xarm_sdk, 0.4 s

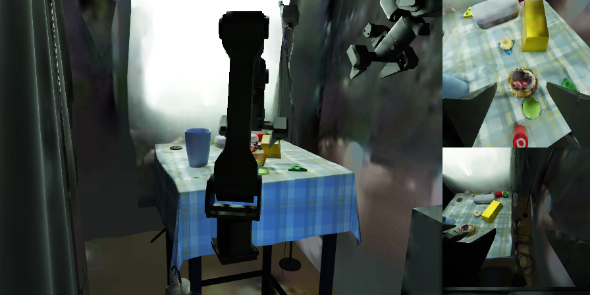R 348 -250 269, 75 0 -67, -1 -100 -1, 86. L 435 47 72, 52 -23 -82, -42 -91 -1, 86. Camera -508 422 308, 93 -27 -24, -28 -96 0
right.set_servo_cartesian([347.9, -249.7, 269.0, -178.7, -48.2, -1.8])
right.set_gripper_position(850)
left.set_servo_cartesian([435.2, 47.1, 72.5, -179.3, -34.6, -25.6])
left.set_gripper_position(850)

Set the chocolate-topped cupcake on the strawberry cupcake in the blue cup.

left.set_servo_cartesian([443.3, 37.1, 40.6, -179.5, -34.5, -25.5])
